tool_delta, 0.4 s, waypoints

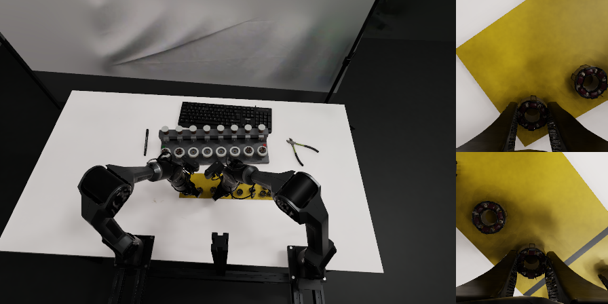R 11 954 383, -12 99 12, 70 0 72, 25. L -150 956 386, 8 99 12, 83 0 -56, 25. Camera 983, 2 86 50, 100 -2 0

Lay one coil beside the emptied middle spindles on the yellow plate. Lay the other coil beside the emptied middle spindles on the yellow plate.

R498500504500499500512 L501500503500500500513
